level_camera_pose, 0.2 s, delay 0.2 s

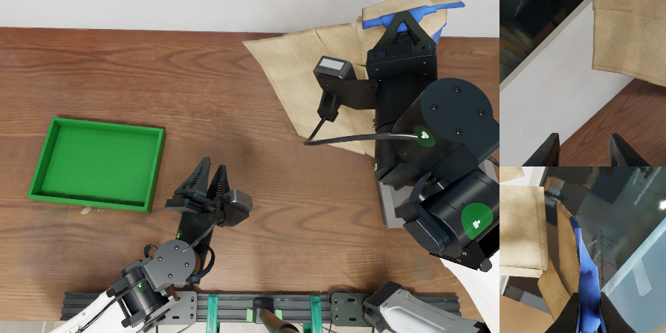R 190 343 297, 15 1 99, -46 -89 7, 11. L -52 587 198, 22 0 97, 72 67 -17, 33. Camera 885, 2 95 32, 100 -2 0
R547586324515501599454411507011 L487647300522500597572567483033

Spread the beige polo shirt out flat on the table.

R547586324515501599454411508000 L487647299523500597572567483034
